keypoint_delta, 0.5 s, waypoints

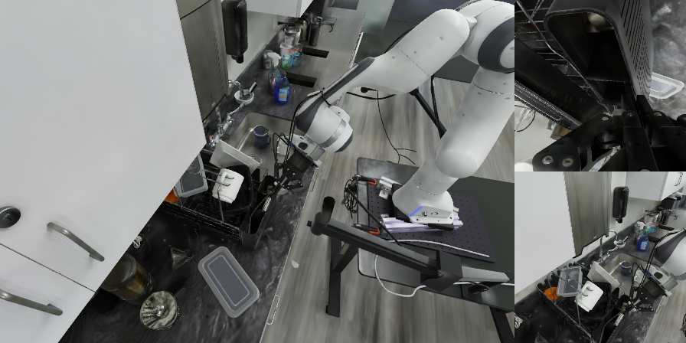R 68 731 512, -60 67 -44, 74 25 -63, 8. Camera 1067, 0 77 63, 100 0 0

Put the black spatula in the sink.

R509326526506505498494500507
